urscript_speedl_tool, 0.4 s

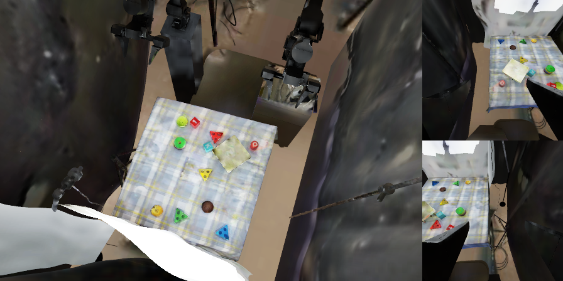R -248 1048 611, -23 65 -72, -95 0 31, 86. L 232 1050 454, -23 65 -72, -95 0 31, 86. Camera 1327, 0 96 29, 100 0 0

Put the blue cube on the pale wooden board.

speedl(in_tool([0.020, -0.054, 0.067, 0.13, -0.03, -0.12]), a=5) # right
rq_move(1) # right
speedl(in_tool([0.000, 0.000, 0.000, 0.00, 0.00, 0.00]), a=5) # left
rq_move(0) # left
